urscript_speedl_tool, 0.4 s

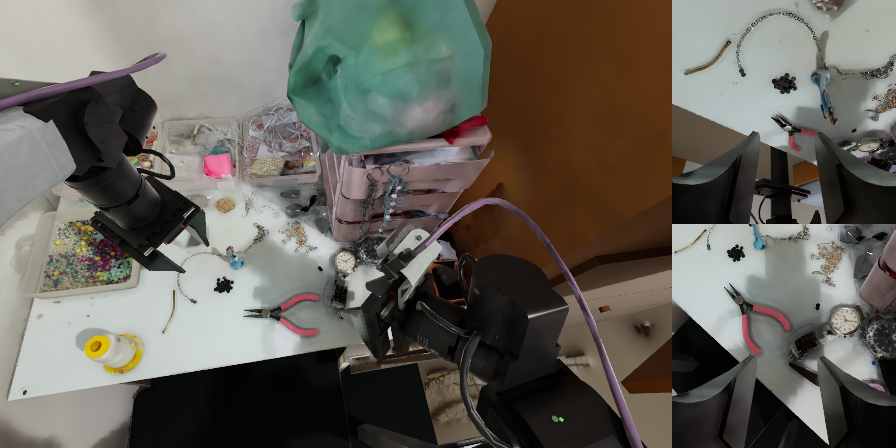R 68 444 124, -71 45 54, 65 11 76, 50. L -179 461 194, 5 100 3, 56 -6 83, 45. Camera 564, 7 88 47, 100 -8 0

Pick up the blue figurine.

speedl(in_tool([-0.032, -0.039, 0.046, 0.22, 0.17, -0.17]), a=5) # right
rq_move(108) # right
speedl(in_tool([-0.011, 0.054, 0.023, 0.02, -0.14, -0.25]), a=5) # left
rq_move(127) # left
